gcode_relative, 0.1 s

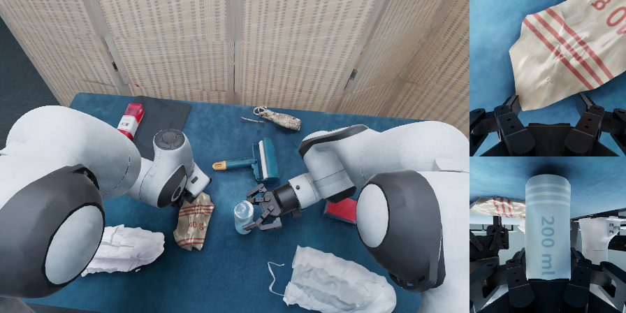R 373 -17 101, -43 87 -23, -90 -44 1, 51. L 456 181 19, 1 4 -100, -86 51 1, 70. Camera 116 -18 853, 52 6 -85, 11 -99 0

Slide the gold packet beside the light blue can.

T1 G91 G1 X0.0 Y0.0 Z-2.0 A0.0 B0.0 C0.0 S10.9
T2 G91 G1 X0.0 Y0.0 Z0.0 A0.0 B0.0 C0.0 S70.0
